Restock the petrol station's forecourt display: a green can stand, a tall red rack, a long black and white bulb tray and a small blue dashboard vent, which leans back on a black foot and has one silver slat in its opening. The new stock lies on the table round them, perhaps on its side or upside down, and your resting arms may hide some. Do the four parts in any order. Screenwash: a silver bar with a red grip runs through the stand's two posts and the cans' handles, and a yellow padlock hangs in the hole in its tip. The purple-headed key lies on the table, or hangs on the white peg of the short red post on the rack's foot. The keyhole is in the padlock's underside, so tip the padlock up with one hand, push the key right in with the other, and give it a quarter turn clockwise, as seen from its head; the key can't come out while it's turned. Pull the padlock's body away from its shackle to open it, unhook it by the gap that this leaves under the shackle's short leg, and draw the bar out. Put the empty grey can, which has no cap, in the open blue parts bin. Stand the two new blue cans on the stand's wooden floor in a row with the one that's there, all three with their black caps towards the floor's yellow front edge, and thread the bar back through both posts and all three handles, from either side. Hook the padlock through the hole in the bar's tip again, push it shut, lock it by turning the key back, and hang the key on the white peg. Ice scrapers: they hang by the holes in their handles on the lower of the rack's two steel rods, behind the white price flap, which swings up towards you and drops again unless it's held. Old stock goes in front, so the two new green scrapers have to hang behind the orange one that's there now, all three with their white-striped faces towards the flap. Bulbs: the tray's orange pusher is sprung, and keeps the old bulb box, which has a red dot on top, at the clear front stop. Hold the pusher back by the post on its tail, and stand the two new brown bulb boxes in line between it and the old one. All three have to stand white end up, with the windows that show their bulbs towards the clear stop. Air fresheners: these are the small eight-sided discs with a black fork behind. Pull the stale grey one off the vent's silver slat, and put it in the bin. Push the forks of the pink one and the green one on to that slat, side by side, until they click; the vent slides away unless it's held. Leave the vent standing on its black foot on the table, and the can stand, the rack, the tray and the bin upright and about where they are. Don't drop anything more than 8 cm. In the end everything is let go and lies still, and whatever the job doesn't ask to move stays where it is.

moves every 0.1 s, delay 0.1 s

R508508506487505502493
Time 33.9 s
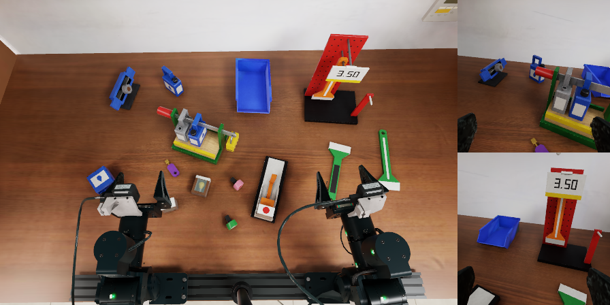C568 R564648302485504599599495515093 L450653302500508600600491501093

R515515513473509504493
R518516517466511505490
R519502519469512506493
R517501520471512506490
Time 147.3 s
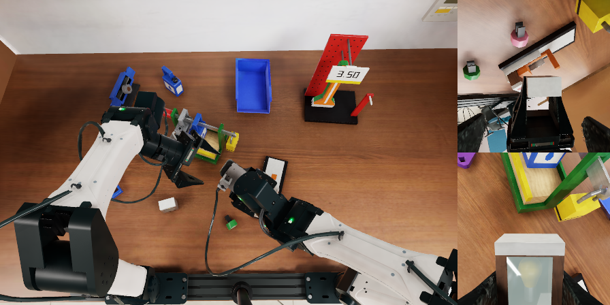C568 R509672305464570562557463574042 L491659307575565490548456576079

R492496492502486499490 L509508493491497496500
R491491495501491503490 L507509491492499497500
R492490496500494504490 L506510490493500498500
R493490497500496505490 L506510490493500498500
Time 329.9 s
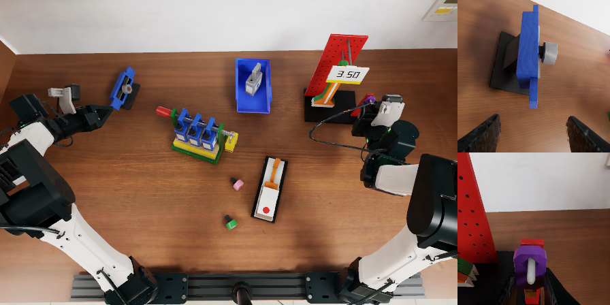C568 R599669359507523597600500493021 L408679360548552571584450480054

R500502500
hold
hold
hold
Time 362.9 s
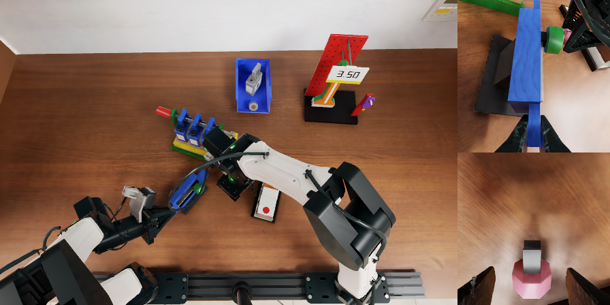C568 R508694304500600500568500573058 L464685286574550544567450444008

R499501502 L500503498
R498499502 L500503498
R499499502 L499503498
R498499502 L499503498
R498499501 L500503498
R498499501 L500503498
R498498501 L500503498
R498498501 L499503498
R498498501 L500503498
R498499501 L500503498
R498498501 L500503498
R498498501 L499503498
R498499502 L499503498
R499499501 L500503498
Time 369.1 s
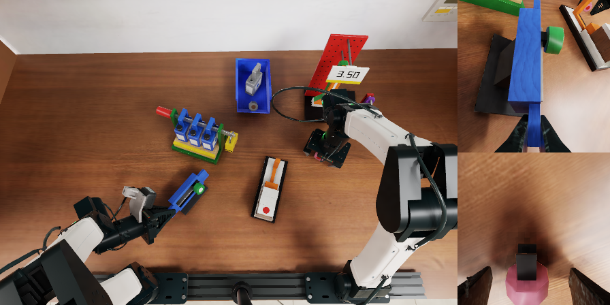C568 R569695326500600499588500452064 L464685286574550544567450444008

L499503498
L500503498
L500503498
R500474505503500500500 L500503498
R500448509506500500500 L499503498
R497445509518499493500 L499503498
R494448514532498487500 L500503498
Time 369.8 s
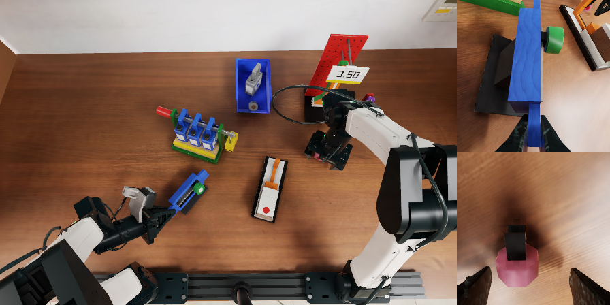C568 R569691324500600497588499452064 L464685286574550544567450444008

R494468502537499480500 L500503498
R495489490535502477500 L500503498
R501498486534506476500 L500503498
R506496485536508476500 L499503498
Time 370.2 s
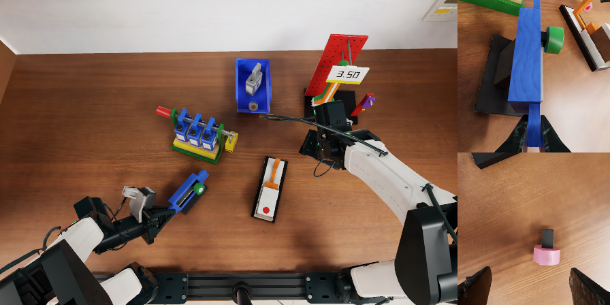C568 R565683327513591539590505458064 L464685286574550544567450444008

R508496486537508474495 L499503498
R510499485536508472495 L500503498
R514499486526509478500 L500503498
R519501486515511484500 L500503498
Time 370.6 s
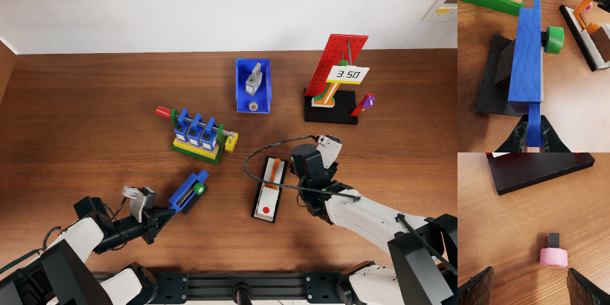C568 R562685325529562573591506458060 L464685286574550544567450444008

R516498491508508490500 L500503498
R508495496505505494500 L499503498
R504495497502503495500 L499503498
R501496499502502497500 L500503498
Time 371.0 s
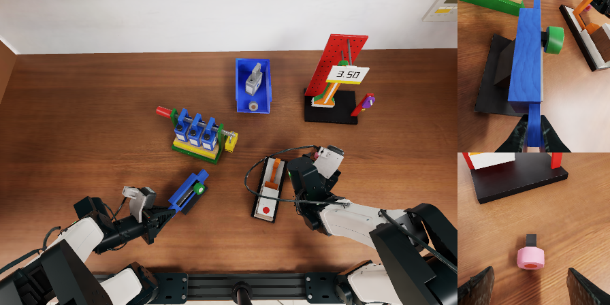C568 R567685322540552575588502452060 L464685286574550544567450444008

R500496499502501497500 L500503498
R499497499 L500503498
R499497499 L500503498
L500503498
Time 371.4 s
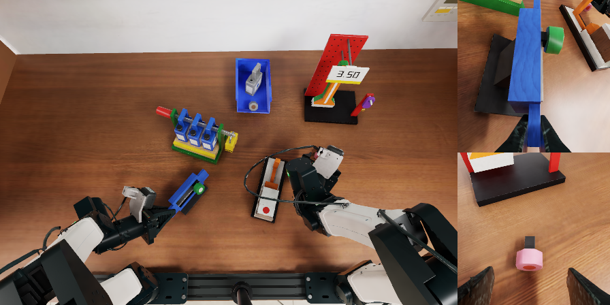C568 R567685322541551576588501452060 L464685286574550544567450444008

L499503498
L499503498
L500503498
L500503498
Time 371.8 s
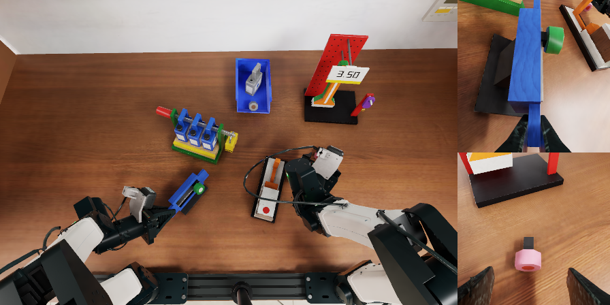C568 R567684322542550576587500451060 L464685286574550544567450444008

R502508507 L500503498
R504516513500499501500 L499503498
R506522513 L499503498
R508521512497498500500 L500503498
R506517511497498500500 L500503498
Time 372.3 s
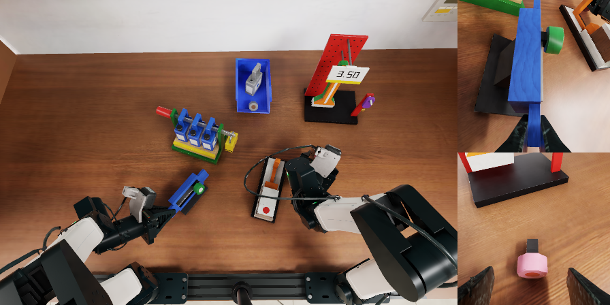C568 R567689325542548577587501451060 L464685286574550544567450444008

R505516511497498500500 L500503498
R503510509 L499503498
R501504509 L499503498
R499498509501499503500 L500503498
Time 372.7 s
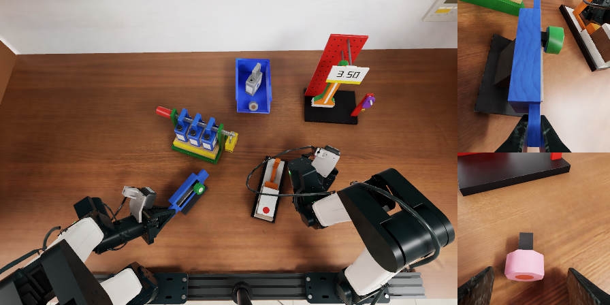C568 R569694326543550576588498452060 L464685286574550544567450444008

R499498509501499503500 L500503498
R499498509501499503500 L500503498
R499498509501499503500 L500503498
R498498508 L500503498
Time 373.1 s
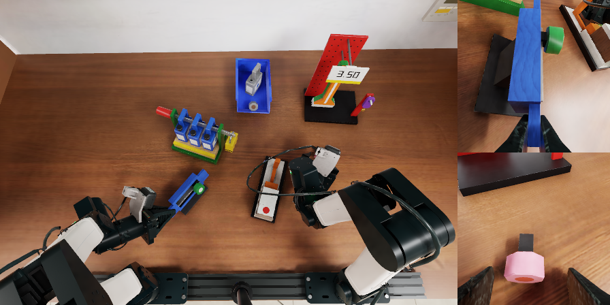C568 R570694327542550576588498453060 L464685286574550544567450444008

R497498506 L499503498
R498498504 L499503498
R500499502 L500503498
L500503498
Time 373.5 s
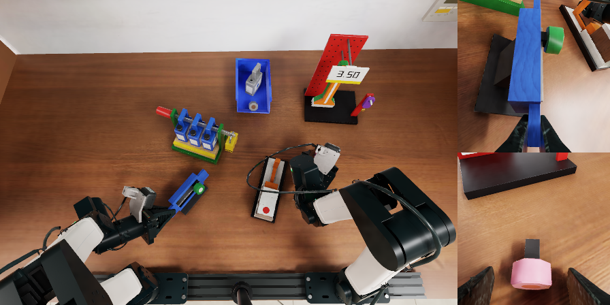C568 R569694328540550576589500453060 L464685286574550544567450444008

L500503498
L499503498
L499503498
R500500500500501500460 L500503498
R500500500500501500460 L500503498
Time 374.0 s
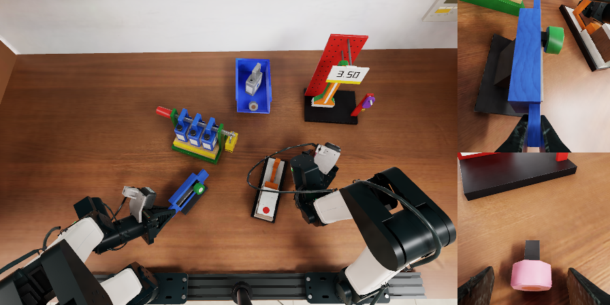C568 R569693328540550577588500453050 L464685286574550544567450444008

R500500500500501500476 L500503498
R501501499500501500488 L499503498
R501501499500501499488 L500503498
R501501499500501499488 L500503498
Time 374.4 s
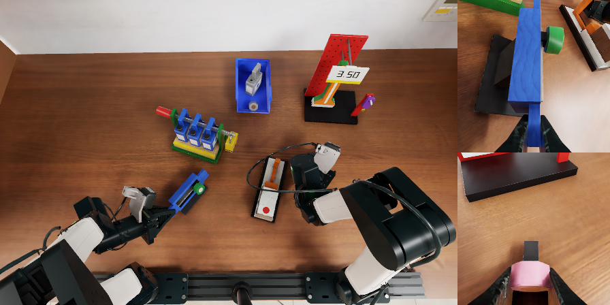C568 R569693329540550577588501453027 L464685286574550544566450444008

R494478497500498500490 L500503498
R486457494500495500490 L499503498
R466447486498486501490 L499503498
R445446483499478503490 L500503498
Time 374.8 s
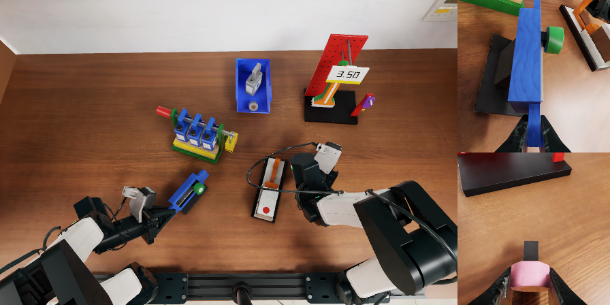C568 R568689325540554574589494456027 L464685286574550544567450444008

R432457478495471504490 L500503498
R427465475492468504490 L500503498
R423470474491465504490 L499503498
R420474472490464503490 L499503498
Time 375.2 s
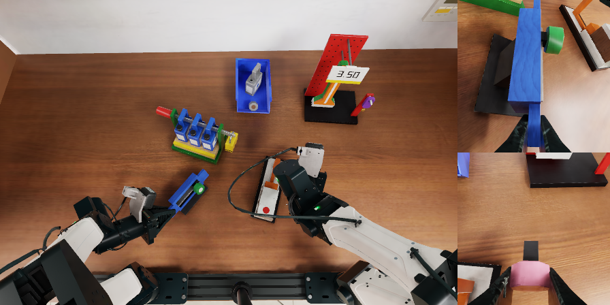C568 R549677316519562576598490483027 L464685286574550544567450444008

R420484469487462502490 L500503498
R420491466486462500490 L500503498
R420495462485462500490 L500503498
R421499459485461499490 L500503498
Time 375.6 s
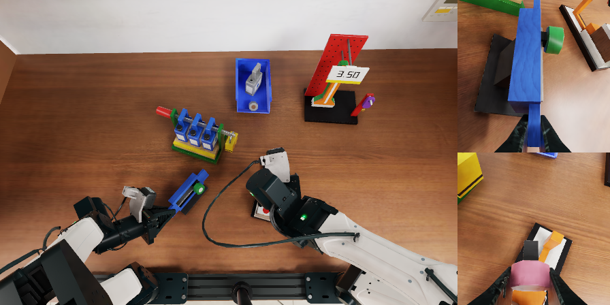C568 R526672307493573568597489522027 L464685286574550544567450444008

R422503457486463499490 L499503498
R423506455486464499490 L499503498
R425510454486465498490 L500503498
R427511453487466499490 L500503498
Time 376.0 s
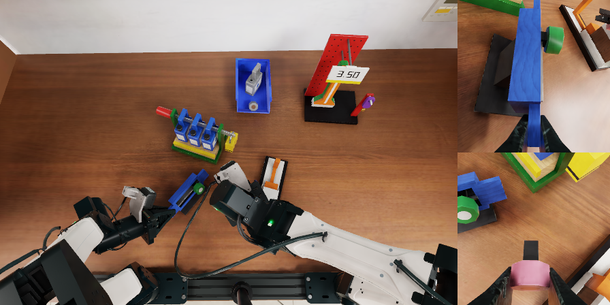C568 R502674295474583550583492556027 L464685286574550544567450444008

R434511466490472501490 L500503498
R441511478493478502490 L500503498
R460509496496487502490 L499503498
R474506505497493503490 L499503498
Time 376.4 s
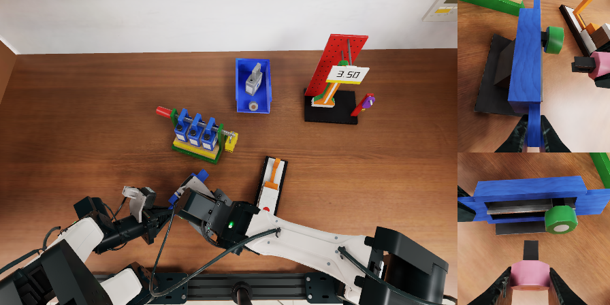C568 R483679287465587534567497574027 L464685286574550544567450444008

R485501504498496503490 L500503498
R490497502499496503490 L500503498
R493496500499497503490 L500503498
R493495500500497503490 L500503498
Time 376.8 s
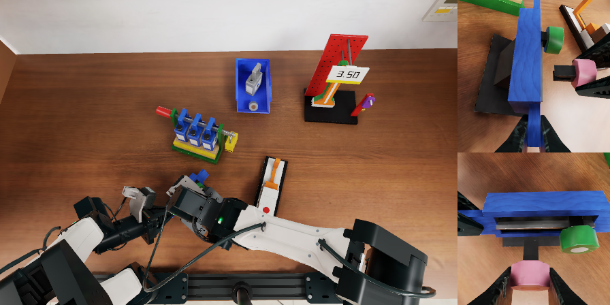C568 R479681288465588533565498576027 L464685286574550544567450444008

R493496500500497503490 L499503498
R494496500499498503490 L499503498
R495497500 L500503498
R497497500 L500503498
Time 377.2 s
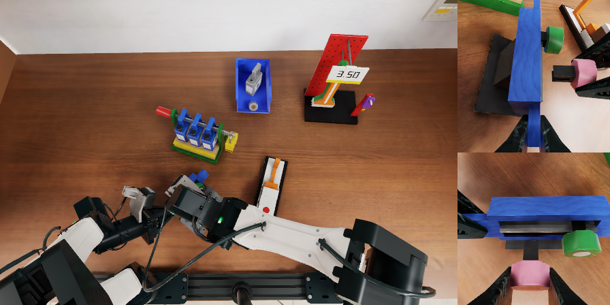C568 R478680288463587532564499577027 L464685286574550544567450444008

R498498500 L500503498
L499503498
L499503498
L500503498
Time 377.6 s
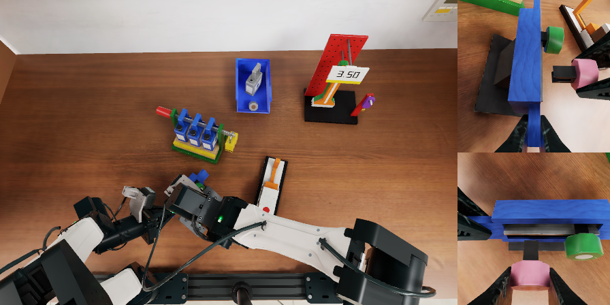C568 R478680288462587531563500578027 L464685286574550544567450444008

R499500501501499500490 L500503498
R498501502 L500503498
R499502502 L499503498
R499502501 L499503498
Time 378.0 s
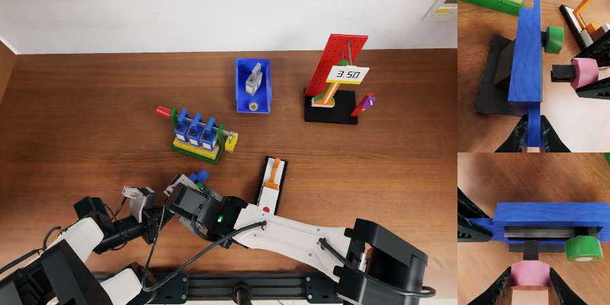C568 R477680288461587531562500578028 L464685286574550544567450444008

R500502500 L500503498
L500503498
R500502500 L500503498
R501502500 L500503498
R501502500 L499503498
L499503498
L500503498
L500503498
R500501500 L500503498
L500503498
L499503498
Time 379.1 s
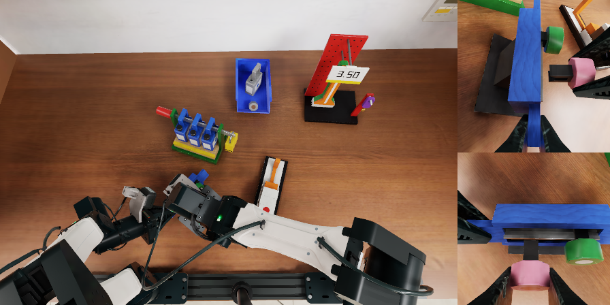C568 R477680288461587531562500578027 L464685286574550544566450444008

R499500500 L499503498
L500503498
R499500500 L500503498
R498500500 L500503498
L499503498
L499503498
R499500500 L500503498
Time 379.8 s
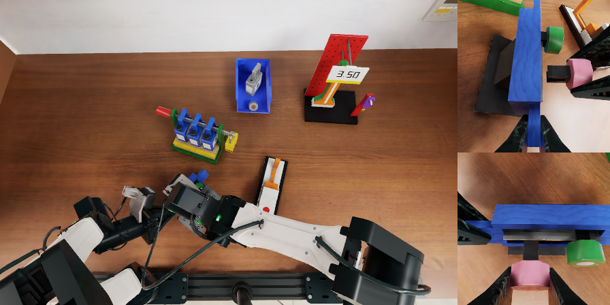C568 R477681288461587531562500578027 L464685286574550544566450444008

R498500500 L500503498
R498500500 L500503498
R499501500 L499503498
R499501500 L499503498
R499501501 L500503498
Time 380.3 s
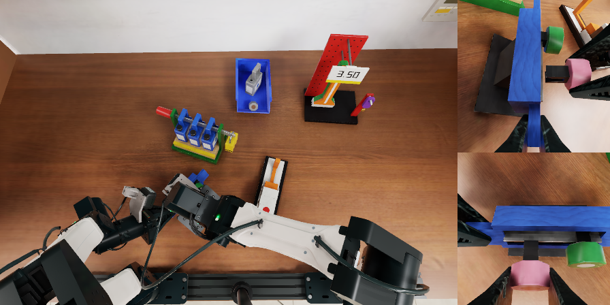C568 R476681289461587531562500578027 L464685286574550544566450444008

R498501501 L500503498
R498500501 L500503498
L499503498
R499500501 L499503498
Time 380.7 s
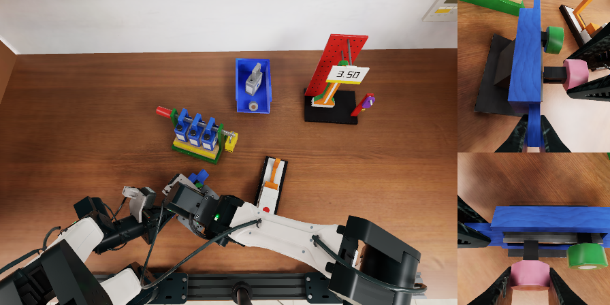C568 R476681289461587531562500578027 L464685286574550544566450444008

R496502503 L500503498
R494504505 L500503498
R492506507 L500503498
R492507509 L499503498
R494503507 L500503498
